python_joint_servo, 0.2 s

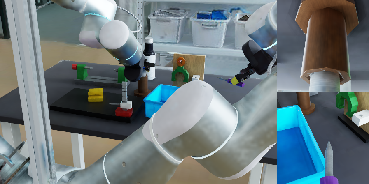R joints 12 -4 -15 125 -5 60 -66, 578 -408 143, 36 61 -71, 86 -51 0, 16. L joints -43 -72 34 78 85 65 85, 700 -32 115, 82 -2 -57, 1 100 -1, 40. Camera -563 -394 560, 88 27 -39, 29 -96 -1
right.servo_j([0.217, -0.073, -0.268, 2.186, -0.086, 1.052, -1.143])
right.gripper.move(0.016)
left.servo_j([-0.759, -1.253, 0.585, 1.354, 1.476, 1.129, 1.486])
left.gripper.move(0.040)

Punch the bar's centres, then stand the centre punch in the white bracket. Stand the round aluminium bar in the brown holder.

right.gripper.move(0.000)
left.servo_j([-0.770, -1.243, 0.586, 1.370, 1.476, 1.124, 1.481])
left.gripper.move(0.042)
